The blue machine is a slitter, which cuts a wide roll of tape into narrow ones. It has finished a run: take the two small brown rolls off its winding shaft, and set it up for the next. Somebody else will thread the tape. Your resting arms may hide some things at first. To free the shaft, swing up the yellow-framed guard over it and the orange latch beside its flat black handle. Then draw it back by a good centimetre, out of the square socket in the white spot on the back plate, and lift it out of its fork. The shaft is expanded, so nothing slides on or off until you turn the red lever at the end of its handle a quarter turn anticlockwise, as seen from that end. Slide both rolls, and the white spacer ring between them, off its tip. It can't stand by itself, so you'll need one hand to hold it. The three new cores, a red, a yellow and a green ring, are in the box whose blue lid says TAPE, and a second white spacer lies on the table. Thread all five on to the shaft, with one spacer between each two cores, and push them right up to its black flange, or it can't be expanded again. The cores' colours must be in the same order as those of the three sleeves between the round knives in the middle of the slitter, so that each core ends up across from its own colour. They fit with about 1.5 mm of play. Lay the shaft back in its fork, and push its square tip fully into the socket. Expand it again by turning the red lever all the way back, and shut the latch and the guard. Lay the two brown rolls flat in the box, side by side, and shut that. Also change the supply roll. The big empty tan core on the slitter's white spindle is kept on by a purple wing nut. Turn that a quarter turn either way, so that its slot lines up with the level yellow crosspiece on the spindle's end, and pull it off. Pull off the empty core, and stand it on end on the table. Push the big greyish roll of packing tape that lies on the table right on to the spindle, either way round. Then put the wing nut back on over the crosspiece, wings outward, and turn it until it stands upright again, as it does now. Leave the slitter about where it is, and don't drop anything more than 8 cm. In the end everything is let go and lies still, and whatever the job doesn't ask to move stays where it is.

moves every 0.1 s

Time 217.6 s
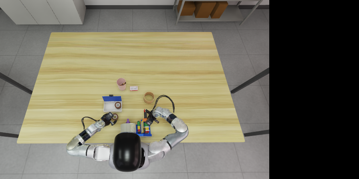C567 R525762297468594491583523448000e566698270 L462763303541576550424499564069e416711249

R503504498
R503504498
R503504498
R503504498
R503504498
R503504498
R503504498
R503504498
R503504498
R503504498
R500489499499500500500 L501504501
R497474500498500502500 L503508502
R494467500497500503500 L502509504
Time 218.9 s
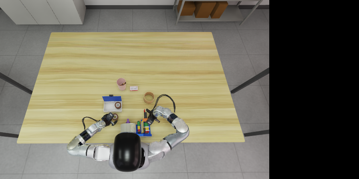C567 R526758298469595491582522448000e566696270 L463765303542576550424500564069e416712249

R486463498497499505500 L501508506
R484462496497499505500 L502509506
R484465495498499505500 L502508505
R480467491498499505500 L502507505500500501500
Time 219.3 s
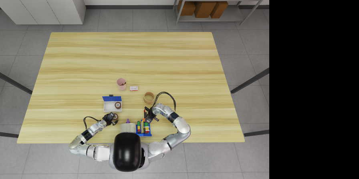C567 R522746297465593488582524448000e566692270 L464768304542576550423500564069e417715250

R476468488497499505500 L501506505
R478472489497499505500 L502505504
R475485484497499504500 L501505503
R471494478498499504500 L501503504
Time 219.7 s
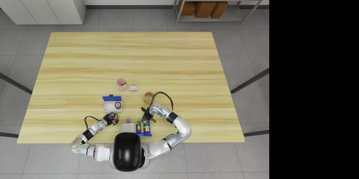C567 R514739292462591485582526448000e566689270 L464770304541577549423500564069e418716251

R470498478498499504500 L501502504
R481498486499500503500 L501500504501500500494
R492498495 L502499503501500500494
R498498499 L501498503501500500488
